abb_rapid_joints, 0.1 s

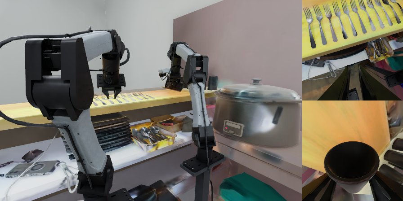R joints -20 111 136 -90 5 -73, 386 -385 299, 37 -22 -90, 70 -57 42, 68. L joints -40 66 83 -72 -14 -19, 231 91 292, 59 -17 -79, -28 -96 0, 24. Camera -401 311 400, 82 -54 -20, -55 -83 0
T_ROB_R: MoveAbsJ [-19.7,111.5,135.8,-89.6,4.7,-72.7], vmax, fine, tool0;
T_ROB_R: g_MoveTo 67.9;
T_ROB_L: MoveAbsJ [-39.9,66.3,82.8,-71.6,-14.3,-19.4], vmax, fine, tool0;
T_ROB_L: g_MoveTo 24.1;

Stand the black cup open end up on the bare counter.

T_ROB_R: MoveAbsJ [-22.8,103.8,124.9,-79.9,-1.6,-66.1], vmax, fine, tool0;
T_ROB_R: g_MoveTo 26.4;
T_ROB_L: g_MoveTo 24.8;
